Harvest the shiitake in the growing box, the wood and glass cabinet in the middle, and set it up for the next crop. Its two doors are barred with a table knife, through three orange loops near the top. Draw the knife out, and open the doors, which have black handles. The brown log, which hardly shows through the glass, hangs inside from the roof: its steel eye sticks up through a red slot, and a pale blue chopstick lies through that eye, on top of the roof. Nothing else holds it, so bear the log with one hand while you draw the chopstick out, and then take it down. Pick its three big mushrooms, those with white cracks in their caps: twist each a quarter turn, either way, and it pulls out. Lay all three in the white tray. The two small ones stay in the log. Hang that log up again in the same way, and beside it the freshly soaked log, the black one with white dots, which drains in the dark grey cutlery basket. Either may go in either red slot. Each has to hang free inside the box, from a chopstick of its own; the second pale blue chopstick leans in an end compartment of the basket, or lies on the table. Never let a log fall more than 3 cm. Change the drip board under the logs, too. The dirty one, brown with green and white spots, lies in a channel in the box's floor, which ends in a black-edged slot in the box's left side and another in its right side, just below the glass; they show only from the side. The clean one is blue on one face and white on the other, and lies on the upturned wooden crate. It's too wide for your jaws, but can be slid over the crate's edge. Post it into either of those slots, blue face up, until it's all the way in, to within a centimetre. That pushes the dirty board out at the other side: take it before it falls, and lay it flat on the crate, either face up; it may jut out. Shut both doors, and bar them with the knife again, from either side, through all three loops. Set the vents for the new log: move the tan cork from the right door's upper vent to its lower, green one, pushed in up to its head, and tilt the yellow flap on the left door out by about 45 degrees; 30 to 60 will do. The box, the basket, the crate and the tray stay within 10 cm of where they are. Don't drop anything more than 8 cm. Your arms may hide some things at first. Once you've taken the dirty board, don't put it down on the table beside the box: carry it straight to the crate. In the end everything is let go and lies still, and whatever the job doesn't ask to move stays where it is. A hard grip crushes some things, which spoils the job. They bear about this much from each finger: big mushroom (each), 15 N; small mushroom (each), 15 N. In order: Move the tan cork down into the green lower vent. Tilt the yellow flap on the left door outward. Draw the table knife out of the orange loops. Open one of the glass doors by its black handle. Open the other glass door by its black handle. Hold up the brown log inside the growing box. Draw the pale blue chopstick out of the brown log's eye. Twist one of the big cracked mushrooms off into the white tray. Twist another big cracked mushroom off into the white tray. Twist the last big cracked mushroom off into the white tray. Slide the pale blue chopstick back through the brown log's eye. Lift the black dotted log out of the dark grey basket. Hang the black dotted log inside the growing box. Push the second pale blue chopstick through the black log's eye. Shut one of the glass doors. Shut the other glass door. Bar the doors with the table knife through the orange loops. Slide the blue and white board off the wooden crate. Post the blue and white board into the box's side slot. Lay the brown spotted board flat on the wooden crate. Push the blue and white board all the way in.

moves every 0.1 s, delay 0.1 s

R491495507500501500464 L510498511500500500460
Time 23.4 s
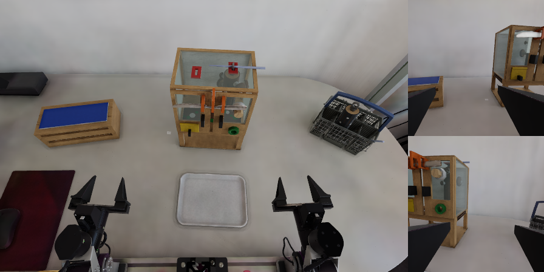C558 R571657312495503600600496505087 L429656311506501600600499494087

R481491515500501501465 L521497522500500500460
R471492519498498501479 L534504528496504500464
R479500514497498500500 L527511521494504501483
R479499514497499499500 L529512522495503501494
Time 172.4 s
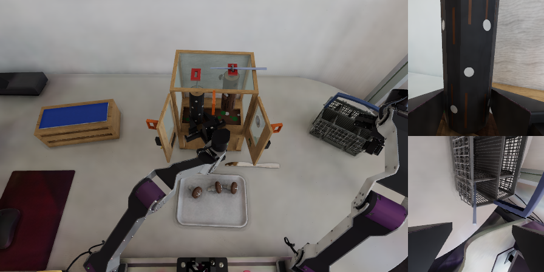C558 R657660352560576526545442568081 L492669382453501588588502547052

R507515493495501501500 L499503504
R506512492495501501500 L499503503
R505510492496501501500 L499504502
R504510491496501501500 L499504501
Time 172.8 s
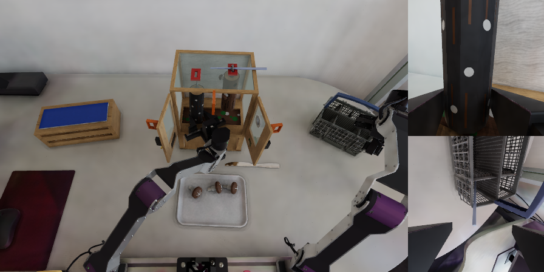C558 R658661352560576525545442568081 L492669383453501588588502547052

R504511491495501501500 L498504501
R503511491495501501500 L499504501
R503511491496501501500 L498504501
R503511491496501501500 L499504501
R503511492495501501500 L499504501
R503511491495501501500 L498504501
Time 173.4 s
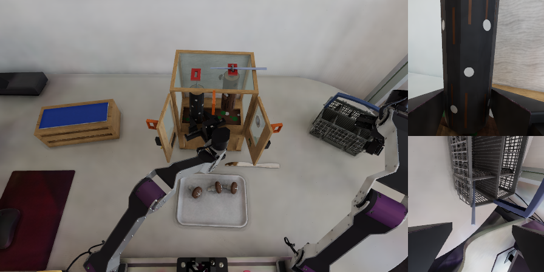C558 R658661352560576526544442568081 L492669383453501588588502547052

R503511491496501501500 L499504501
R503511491495501501500 L499504501
R503511491495501501500 L498504501
R503511491495501501500 L498504501
R503511491495501501500 L499504501
R503511491495501501500 L499504501
R503511491495501501500 L499504501
R503511491495501501500 L498504501
R502508493497501501500 L499504501
R501506496 L499504501
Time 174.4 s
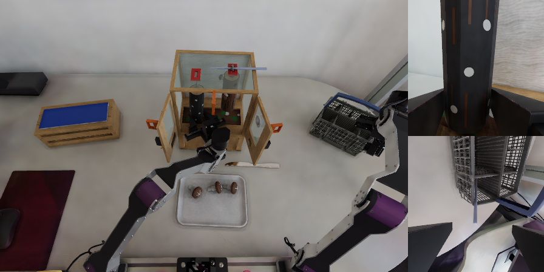C558 R659662351560576524545443569081 L492669383453501588588502547052

R500503498 L499504501
R500502498 L498504501
R500502498 L498504501
R500502498 L499503501
R500502498 L499503501
R501502499 L498503501
R501502499 L498503501
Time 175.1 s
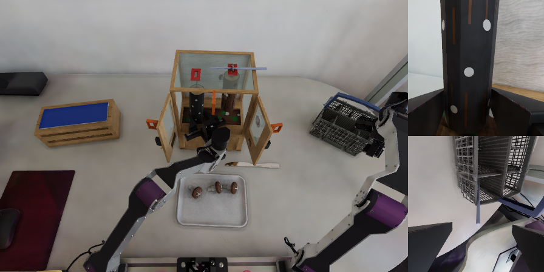C558 R659663350560577523545444569081 L492669383453501588588503547052

R501501499 L499504501
R500501499 L499504501
R500502498 L498504501
R505510499498499501460 L499497501
R510515500497498502460 L499493501
R510516499497499502473 L499491501500500499490
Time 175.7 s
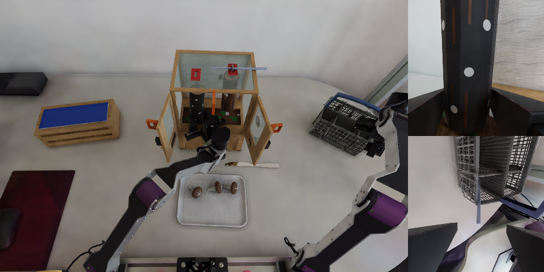C558 R660664350560577522545445571057 L492669383453501588588504547052

R508514500499499502492 L500488501502500497490
R506511502 L501488500502500497490
R506509501499500501500 L501489500502500497490
R504509501 L501491500
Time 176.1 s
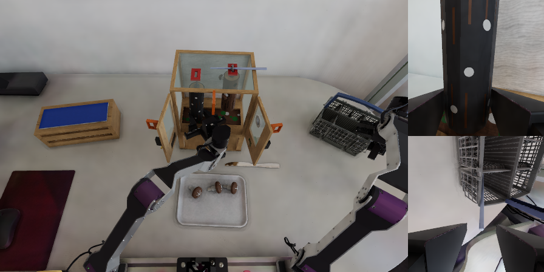C558 R663669350558579521545447572040 L492667384453501588588502547052

R504509502 L501494500
R505507501 L501496499
R505507501 L501496499
R505507502 L501497499
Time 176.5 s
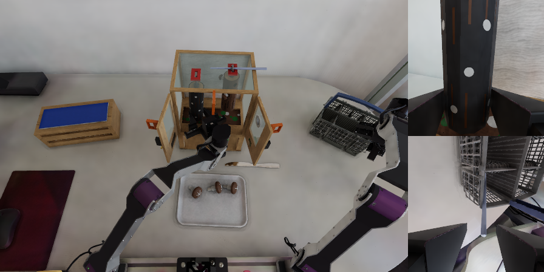C558 R664672351558579520545449573040 L492665384453501588588501547052

R503505501 L501497500
R502503501 L500497500
R501501501 L501497499
L501497499
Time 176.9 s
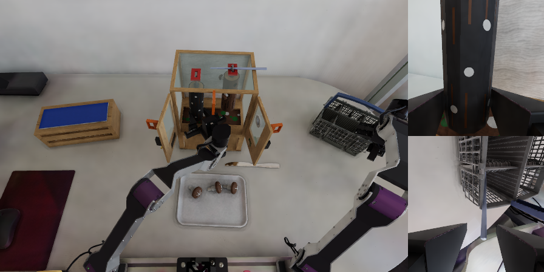C558 R665673351558579520545449573040 L492665384453501588588501547052

L501497499
L500497500
L500497500
L500498499
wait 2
L501497499502501499490
L502495497502501498490
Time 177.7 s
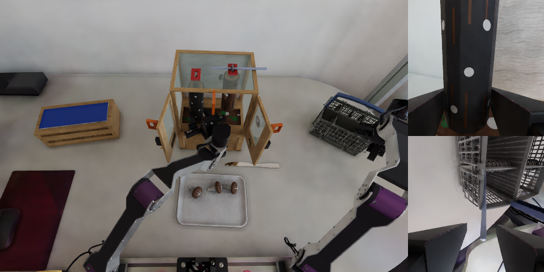C558 R665673351557579520545449573040 L492665384453501588588500547052

L502496498
L501498499
L502496499
L501493499
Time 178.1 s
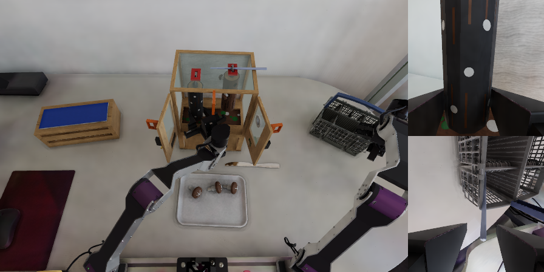C558 R665673351557579520545449573040 L492664383453500588588499547052

L502491499
L502490499
L502490500
L502489500
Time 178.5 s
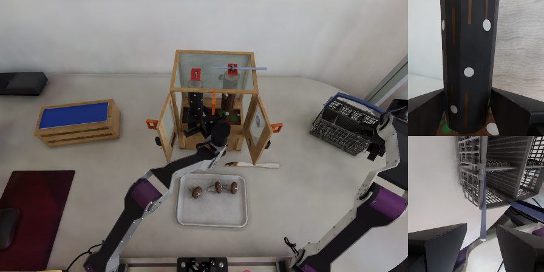C558 R665673351557579520545449573040 L492662383454501589589500546052

L501487500
L501488499
L501489499
L501489500
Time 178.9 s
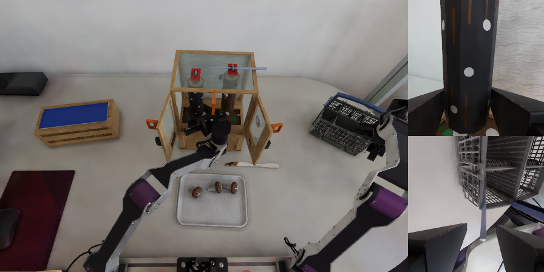C558 R665673351557579520545449573040 L492659383454501589589500546052

L501488500
L501489500
L501492500
L501495500
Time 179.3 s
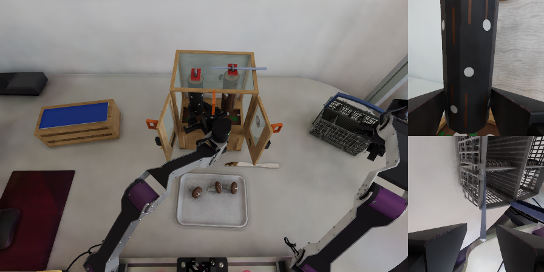C558 R665673351557579520545449573040 L492656383454501589589499546052

L501497499
L501497499
L501497499
L500497499
L501498499
L501498500
L501498500
L501498499
L500498499
hold
hold
L501498499
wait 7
R500500500500499500460
R500499501501499500460
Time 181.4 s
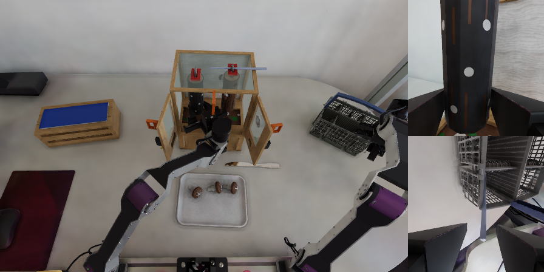C558 R665673351557579520545449573032 L492655383454501589589499546052

R500499500501500500475
R500500500500500500494
R500500499500500500495
R500500499500500500495
R499482491
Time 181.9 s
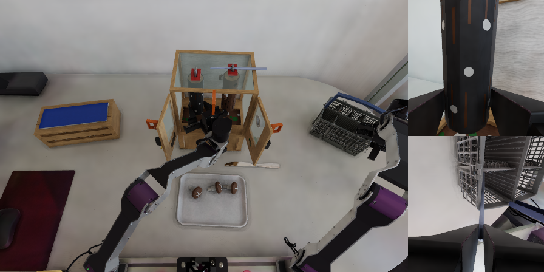C558 R666673352557579521544448573006 L493655383454501589589499546052

R498465482
R498452476
R499447476
R497448477
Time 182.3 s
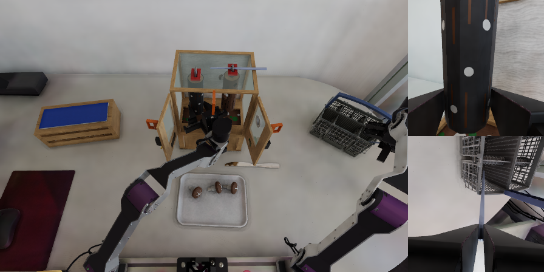C558 R665662345556580520545450574006 L493655383454501589589499546052

R497450477
R488452476503498501495
R479454475506496502495
R468456473508494503495
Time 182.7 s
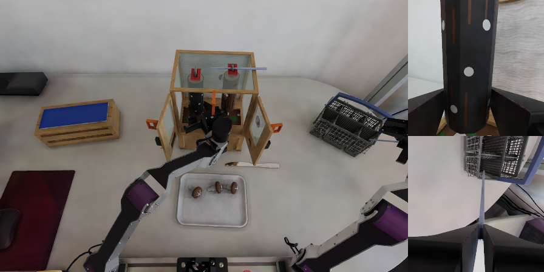C558 R662645336555581523544449574006 L493655383454501589589499546052

R460458471509492504495
R454462474508491505495
R452464477508491506495
R456471488507491506495
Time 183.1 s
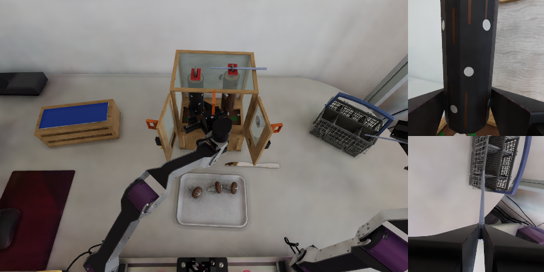C558 R646630327545581539540443572006 L493655383454501589589499546052

R462477495506492505495
R465481500505492506495
R475487500503494504495
R476486502503495504495
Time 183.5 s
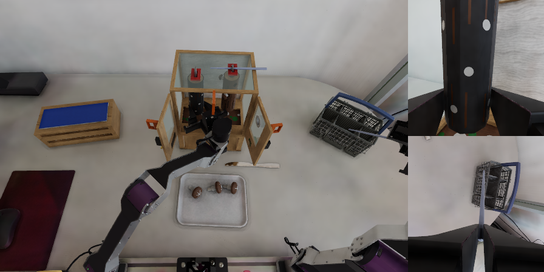C558 R632622324533581549537442573006 L493655383454501589589499546052

R469486506504493506495
R464484508505492506495
R475488505503495504495
R474488505503495504495
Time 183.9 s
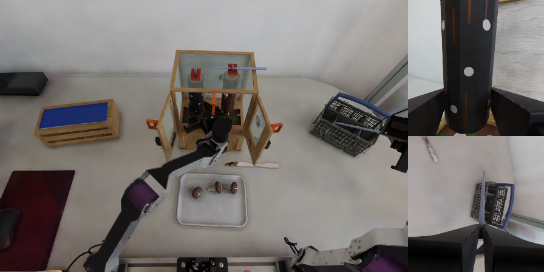C558 R621618327522581555534441573006 L493655383454501589589499546052

R469487507504493506495
R464485508504492507495
R475488504503495505495
R475489505503494505495
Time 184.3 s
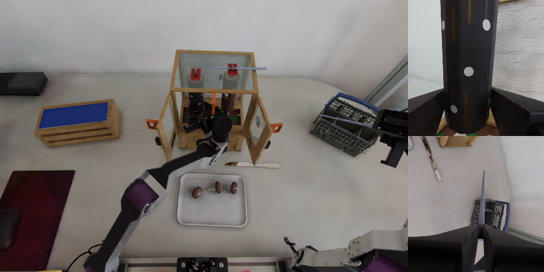C558 R610613329511579560531440573006 L493655383454501589589499546052

R469488506503493506495
R464485508504492507495
R476490506503495505495
R476490506503495505495
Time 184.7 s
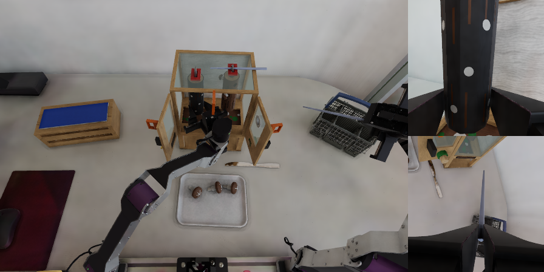C558 R598608332499576565529438573006 L493655383454501589589499546052

R469489507503493506495
R464486508504491507495
R475490505502495505495
R476491505502495505495
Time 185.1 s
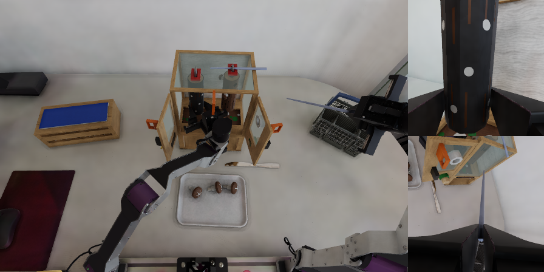C558 R587603334487572568527437573006 L493655383454501589589499546052

R470489507503493506495
R465487508504492507495
R475491506502494505495
R475493508502494504495
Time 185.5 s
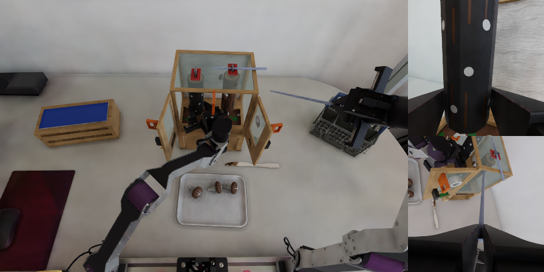C558 R576599337475568569526436573006 L493655383454501589589499546052

R470494512503493506495
R464494515503491507495
R476497510502495505495
R478504514501495504495
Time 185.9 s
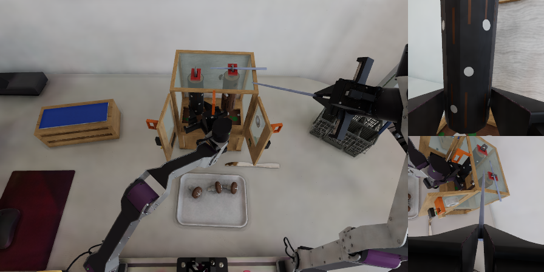C558 R565596341464563568523435572006 L493655383454501589589499546052

R475508519501494505495
R470510522500493505495
R480510515499496503495
R482513517499496503495
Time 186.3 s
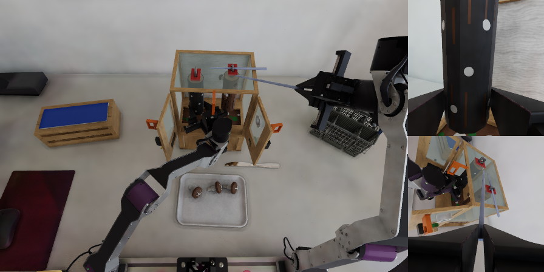C558 R556597348455559567522434572006 L493655383454501589589499546052

R480516522499496504495
R476518525499495505495
R483517518498496503495
R485516515498497502495
